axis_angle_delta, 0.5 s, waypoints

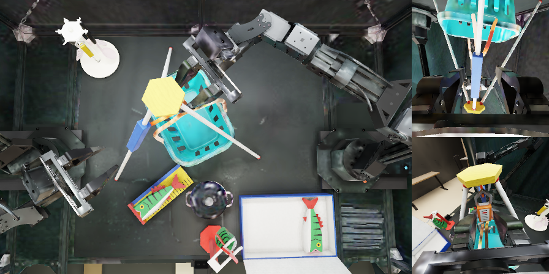R 122 42 354, -61 75 -26, 79 61 -8, 29. L 1 213 285, 56 -77 -32, 79 61 -10, 44. Camera -1 3 888, 9 -1 -100, 0 -100 1

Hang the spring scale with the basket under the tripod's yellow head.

right position: -0.7 0.9 1.9; rotation: 0.93 -0.32 -0.17 2.0; gripper: 1.5
left rotation: 0.81 0.47 0.35 0.1; gripper: 4.4
